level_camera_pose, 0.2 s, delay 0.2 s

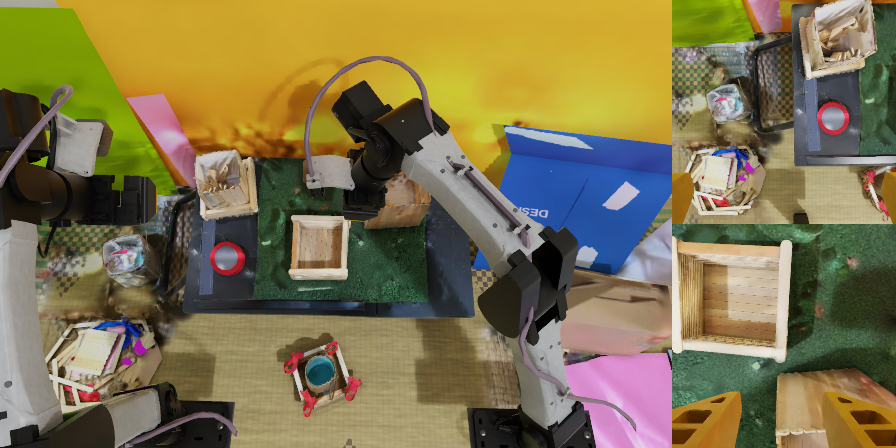R 33 711 393, -29 95 9, -4 -10 99, 42. L -311 574 313, 3 89 46, 100 -2 -3, 94. Camera 1069, 1 90 43, 100 -1 0
R508678348471595509496490599042 L422643328503589546600498497094

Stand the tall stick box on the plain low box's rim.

R524671349471595506492492599042
